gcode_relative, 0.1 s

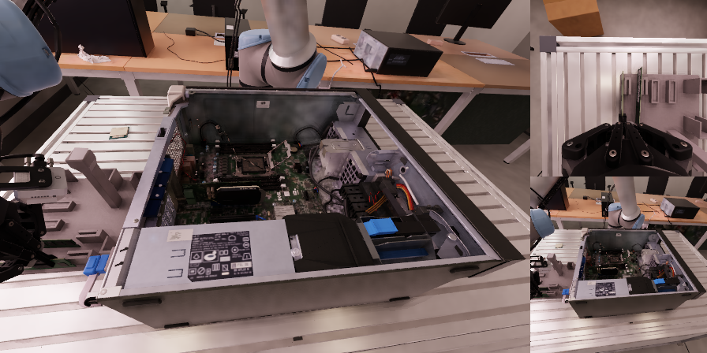R 530 -376 43, -4 0 -100, -100 2 4, 2. Camera 689 -77 389, -67 13 -73, 12 99 7

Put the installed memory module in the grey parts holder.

G91 G1 X0.0 Y-0.5 Z0.3 A0.0 B0.0 C0.0 S0.0
